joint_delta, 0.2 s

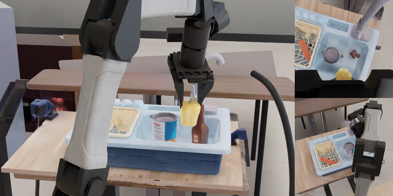R joints -32 108 104 -72 -17 -47, 332 -184 166, 34 13 -93, 31 -95 -2, 40. Camera -678 -242 540, 93 15 -34, 16 -99 0

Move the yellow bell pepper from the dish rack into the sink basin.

R490503425579491469495
